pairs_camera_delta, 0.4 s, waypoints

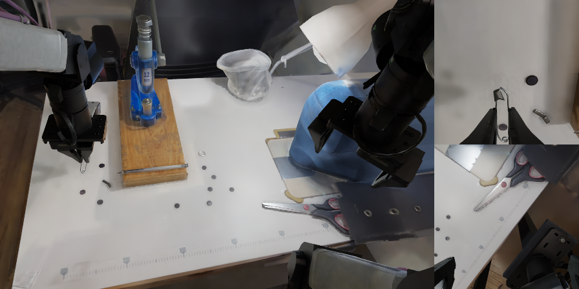R 199 29 464, -5 58 81, 77 54 -35, 89. L -273 26 624, -14 67 73, 98 0 19, 8. Camera 563, 14 -66 -74

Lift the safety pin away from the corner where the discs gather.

R: position x=+1 y=+0 z=+0 rotation rx=+0.3 ry=+0.4 rz=+0.0 grip=+1 | L: position x=-23 y=-9 z=+22 rotation rx=+0.2 ry=+2.3 rz=+2.7 grip=-3
